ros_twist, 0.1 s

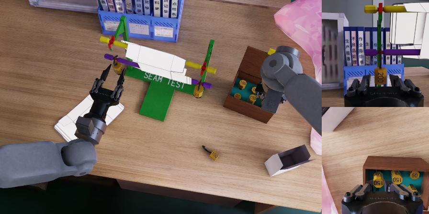R 621 -239 98, 19 -10 -98, 17 98 -7, 23. L 596 247 167, 100 -10 0, -10 -100 0, 44. Camera 92 -6 1163, 38 8 -92, 21 -98 0

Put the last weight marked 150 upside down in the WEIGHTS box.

right_twist: {linear: {x: 0.002, y: 0.001, z: -0.018}, angular: {x: 0.00, y: 0.00, z: 0.00}}
right_gripper: {position: 0.013}
left_twist: {linear: {x: 0.000, y: 0.000, z: 0.000}, angular: {x: 0.00, y: 0.00, z: 0.00}}
left_gripper: {position: 0.044}
